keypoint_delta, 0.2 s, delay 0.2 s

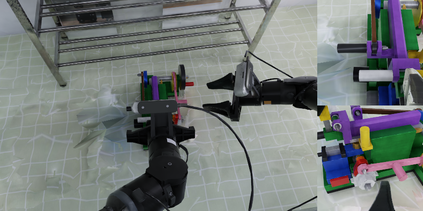R 137 555 332, -88 42 22, 23 -2 97, 60. L 0 522 247, -6 63 77, 100 1 7, 8. Camera 676, 0 88 48, 100 0 0

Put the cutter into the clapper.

R500500500500500500500500500 L500511502493500500502500500
